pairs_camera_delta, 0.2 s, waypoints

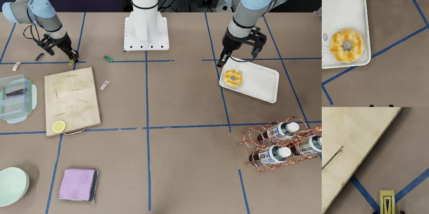R -482 -267 969, -4 41 91, -81 -55 21, 35. L 261 -193 762, -3 41 91, -45 81 -38, 24. Camera 810, 4 -41 -91

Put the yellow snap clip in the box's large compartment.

R: position x=+2 y=+1 z=+0 grip=-4 | L: position x=+0 y=+0 z=+0 rotation rx=-0.1 ry=+0.0 rz=-0.1 grip=+1
